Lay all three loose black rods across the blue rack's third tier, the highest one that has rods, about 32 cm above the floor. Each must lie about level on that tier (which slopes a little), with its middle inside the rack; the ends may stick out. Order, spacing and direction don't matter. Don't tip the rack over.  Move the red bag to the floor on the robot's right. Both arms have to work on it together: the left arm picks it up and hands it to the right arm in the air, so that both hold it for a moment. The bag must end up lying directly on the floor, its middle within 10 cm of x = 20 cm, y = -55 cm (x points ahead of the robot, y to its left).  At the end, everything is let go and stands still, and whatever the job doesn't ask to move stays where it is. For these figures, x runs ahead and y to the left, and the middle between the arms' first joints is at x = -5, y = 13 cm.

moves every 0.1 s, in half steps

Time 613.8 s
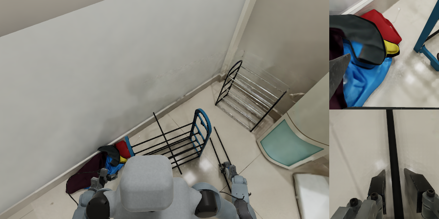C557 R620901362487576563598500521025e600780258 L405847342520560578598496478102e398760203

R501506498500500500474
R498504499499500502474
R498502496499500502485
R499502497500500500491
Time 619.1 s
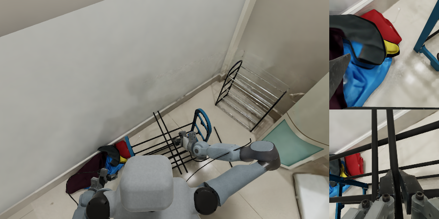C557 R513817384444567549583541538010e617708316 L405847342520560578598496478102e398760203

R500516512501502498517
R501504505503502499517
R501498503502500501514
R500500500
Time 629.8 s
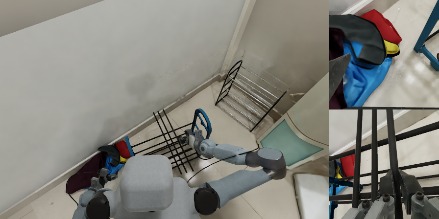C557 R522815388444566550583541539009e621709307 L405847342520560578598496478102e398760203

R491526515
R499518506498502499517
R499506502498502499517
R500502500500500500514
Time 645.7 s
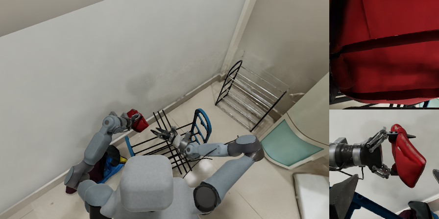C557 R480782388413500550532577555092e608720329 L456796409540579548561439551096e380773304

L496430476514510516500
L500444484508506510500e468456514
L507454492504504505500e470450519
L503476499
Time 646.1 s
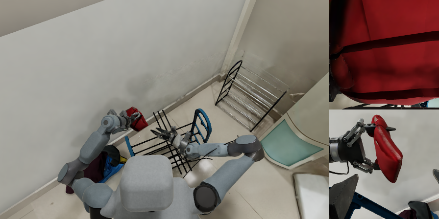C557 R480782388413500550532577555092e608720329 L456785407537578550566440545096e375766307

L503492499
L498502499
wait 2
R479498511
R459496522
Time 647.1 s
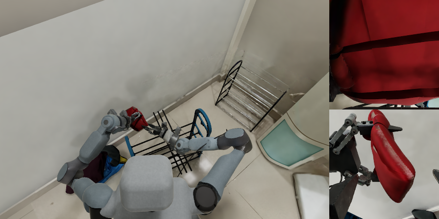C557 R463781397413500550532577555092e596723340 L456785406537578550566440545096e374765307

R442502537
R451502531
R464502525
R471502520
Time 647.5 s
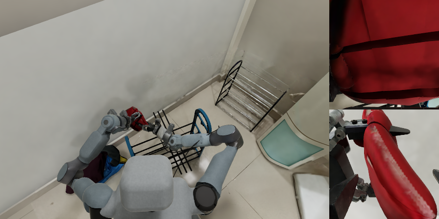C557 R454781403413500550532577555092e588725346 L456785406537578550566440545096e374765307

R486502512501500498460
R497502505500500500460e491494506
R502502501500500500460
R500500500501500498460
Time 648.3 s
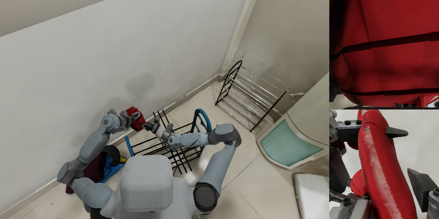C557 R453781404413501550532577555034e586725347 L456785406537578550566440545096e374765307

R499498497500500500466
hold
hold
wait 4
L500500500500500500514
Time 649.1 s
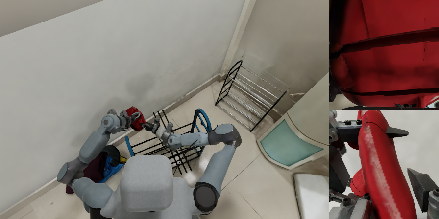C557 R453781404413501550532577555034e586724347 L456785406537578550567440545096e374765307

L500500500500500500507
L500500500500500500505
R502504504
R502502504
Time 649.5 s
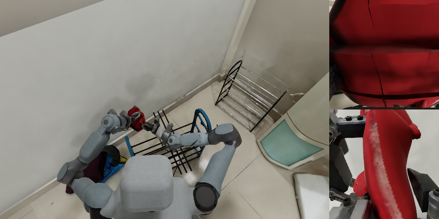C557 R453781403413500550532577555034e586724347 L456785406537578550567440545101e374765307

R502502504
R501502503
R501502503 L489476484
L478452468
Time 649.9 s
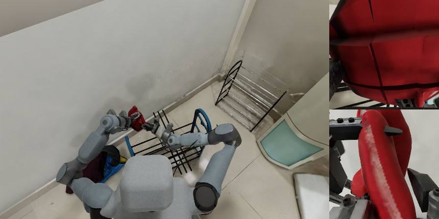C557 R453781403413501550532577555034e587724347 L455783404537579549567441545101e372763306

R526502492 L470434465510498503500
R548502478497502501490 L471434466516500508500e447444463
R576502460493502500490 L479448466518502509500e447442461
R588498443488502500490 L482460472516500508500
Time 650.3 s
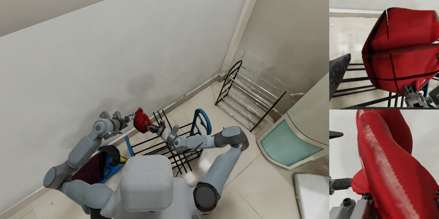C557 R465782399414503551534579552034e596722340 L449771398533575558569439539101e364755300

R605500435484504500490 L495480481509500505500
R611502425481504500490 L500494493
R617504423478508501490 Le489480495
R615504422478510501490 Le486476496
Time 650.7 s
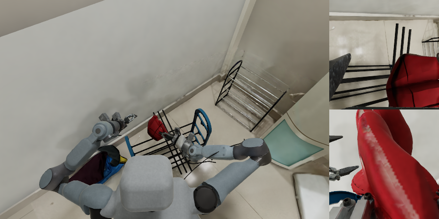C557 R490784385417511555537585539034e615716318 L448769396532574560570439538101e362752298

R612506423480512502490
R613508426479514504490
R613512426481516505490
R615514427484520504490
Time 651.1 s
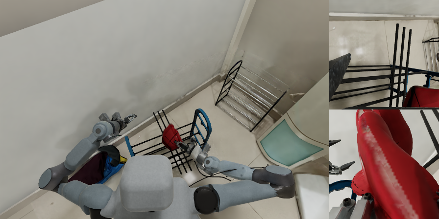C557 R515787370423518562539589522034e627715283 L448769396532574559570439538101e361751298

R614520429484524507490 Le489480495
R614522431486526508490 Le490480497
R613530433487528506490
R616534437487532506490
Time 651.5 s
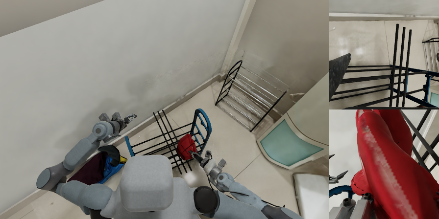C557 R539793356436522574538592505034e623718242 L448769396532574560570439538101e360749298

R616544439487532506490
R619554443489532507490e446496400
R621564452489534507490e449514415
R622570461490536505490
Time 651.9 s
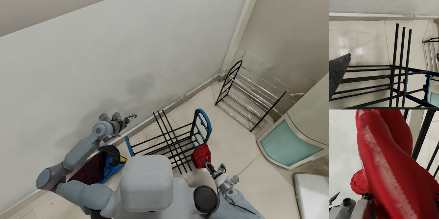C557 R564804345454526585532594489034e613717223 L448769396532574559570439538101e360748298

R616574470491536506490
R618580476491536506490 Le493488496
R615586483491534506490 Le493488496
R614588490491534506490e478564482
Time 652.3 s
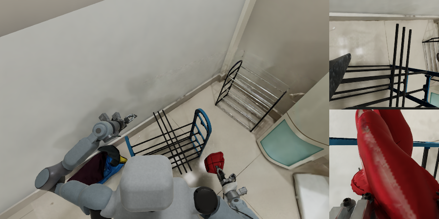C557 R588820341476530592523594476034e610725219 L448769396532574560570439538101e360747298

R611590495493532508490e474574484
R610592496493532508490
R611594497492534505490
R610594496491534506490
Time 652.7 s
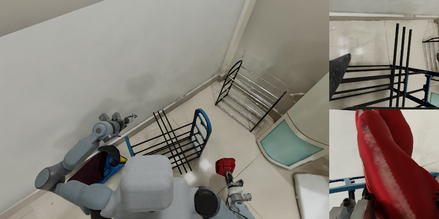C557 R611839340497534594511594466034e605740218 L448769396532574559570439538101e360747298

R609594494491532506490
R609592494491532506490
R609594489491534506490e471580517
R607596490493532508490e468582522
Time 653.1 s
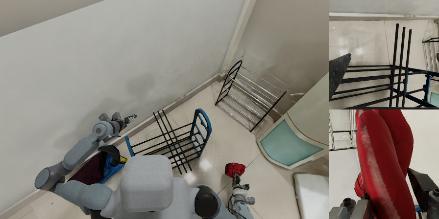C557 R633858338517540590497592460034e600755221 L448769396532574559570439538101e359747297

R599594487493530508490
R592592488491528506490
R572586490492522505490
R557582490495516504490
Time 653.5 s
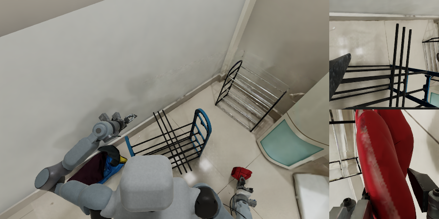C557 R648874336530545584486589457034e597768228 L448769396532574559570439538101e359747297

R540574492498512503490
R530566493497508501490
R515552495
R508538498499504502490
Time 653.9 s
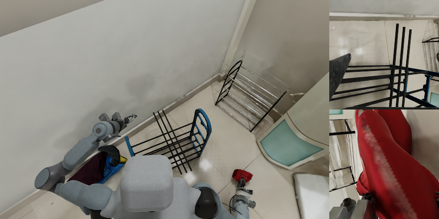C557 R654889335534547581482588456034e593778238 L448769396532574559570439538101e359747297

R503524499499502502523 Le495490497
R499512502500500500523 Le495490497
R500510500500500500538
R497508501500500500525
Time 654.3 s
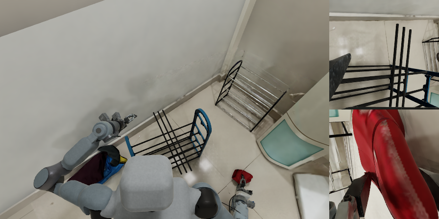C557 R655891335535547581481588456065e592780240 L448769396532574560570439538101e359746297

R496504502500500500514
R496502502
hold
hold
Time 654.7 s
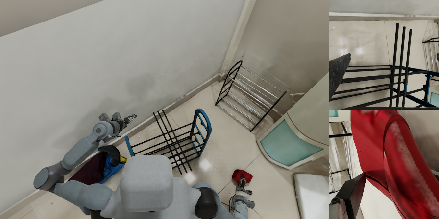C557 R655892335535547581481588456074e592780240 L448769396532574559570439538101e359746297

hold
R492500486
R485500470
R479492450
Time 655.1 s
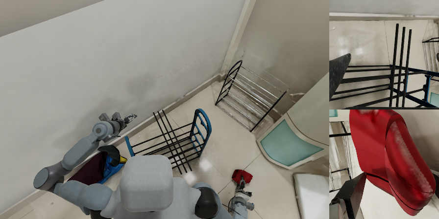C557 R653892331535547581481588456074e592779237 L448769396532574559570439538101e359745297

R477478446
R479456450
R478440459
R479434466
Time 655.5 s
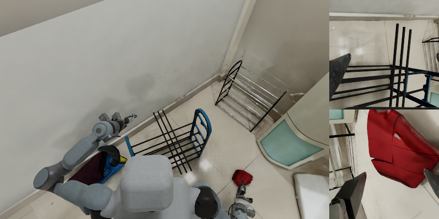C557 R649883320535548581481588456074e592770225 L448769396532574559570439538101e359745297

R481436470
R483446474
R486456477e493462461
R490474489e492482479
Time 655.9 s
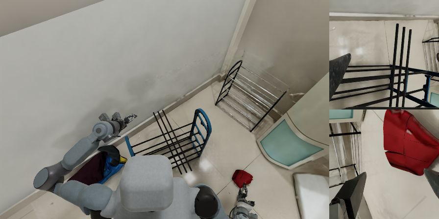C557 R647874315535547581482588456074e592761216 L448769396532574559570439538101e359745297

R497490498
R498498503
hold
hold
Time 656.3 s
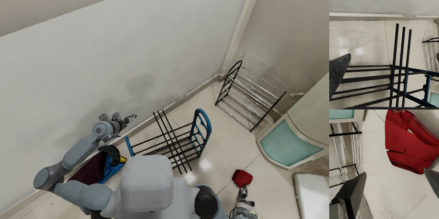C557 R646872314535547581482588457074e592760215 L448769396532574559570439538101e359745297

hold
hold
hold
hold
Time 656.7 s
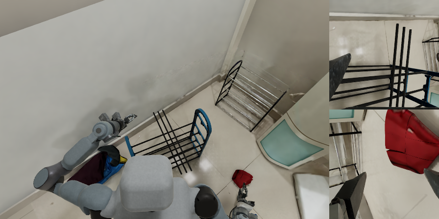C557 R646872315535547581481588456074e592760215 L448769396532574559570439538101e359745297

hold
hold
hold
hold
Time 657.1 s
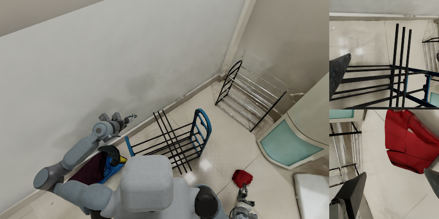C557 R646872315535547581481588456074e592760215 L448769396532574559570439538101e359745297

hold
hold
hold
hold
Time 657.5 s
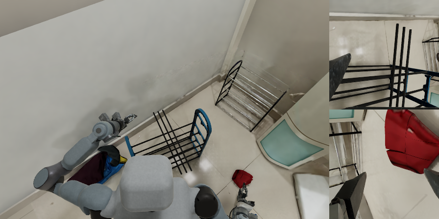C557 R646872315535547581481588456074e592760215 L448769396532574559570439538101e359745297

done
